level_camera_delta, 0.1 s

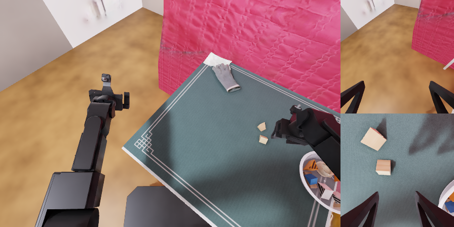R 454 585 219, 0 100 0, 94 0 -35, 57. L -237 519 393, -9 54 84, 99 14 1, 99. Base. Camera 667, 0 87 50, 100 -1 0

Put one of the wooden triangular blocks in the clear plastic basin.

R478513528502504502501 L500500500500500500500 B500500501
